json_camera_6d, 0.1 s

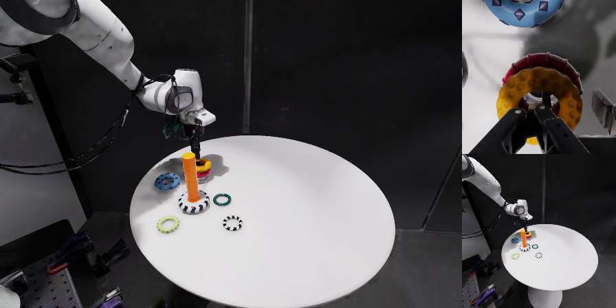R -135 26 947, 2 88 47, -16 -46 87, 48. Camera 541, -1 -88 -48
{"arm": {"position": [-0.135, 0.026, 0.947], "rotation": [-0.986, 0.098, -0.133, -0.163, -0.460, 0.873], "gripper": 0.048}}

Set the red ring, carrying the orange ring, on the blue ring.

{"arm": {"position": [-0.131, 0.043, 0.963], "rotation": [-0.986, 0.094, -0.136, -0.164, -0.467, 0.869], "gripper": 0.048}}
